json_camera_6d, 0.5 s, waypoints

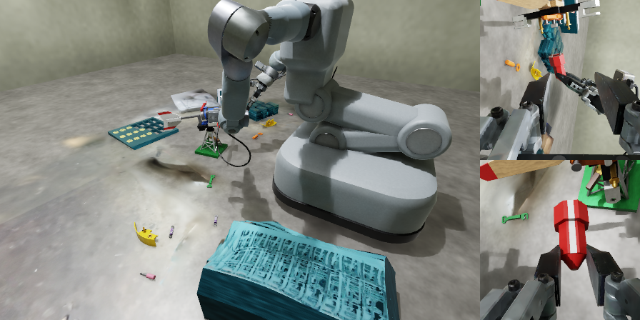R 36 -268 1321, -54 80 24, 7 -24 97, 22. L -35 -227 1137, -2 -28 96, -1 -96 -28, 38. Camera 770, 1 -84 -54
{"right": {"position": [0.036, -0.268, 1.321], "rotation": [-0.836, -0.543, -0.075, 0.069, -0.240, 0.968], "gripper": 0.022}, "left": {"position": [-0.035, -0.227, 1.137], "rotation": [-1.000, 0.013, -0.012, -0.009, -0.959, -0.283], "gripper": 0.038}}

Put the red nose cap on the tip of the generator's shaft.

{"right": {"position": [0.025, -0.277, 1.346], "rotation": [-0.824, -0.526, -0.213, 0.057, -0.451, 0.891], "gripper": 0.000}, "left": {"position": [-0.062, -0.248, 1.205], "rotation": [-0.997, -0.079, -0.015, 0.081, -0.971, -0.224], "gripper": 0.038}}
